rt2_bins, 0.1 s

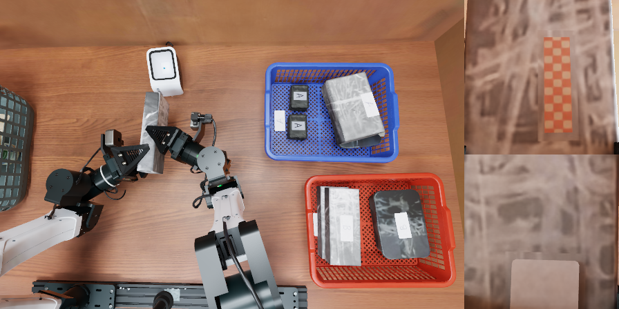R 431 14 140, 46 89 -1, -1 -1 -100, 77. L 385 26 142, 50 -87 -3, 4 -1 100, 71. Camera 305 -196 699, 13 4 -99, 1 -100 -4

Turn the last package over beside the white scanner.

0 128 128 128 128 128 128 159 128 128 128 128 128 128 173
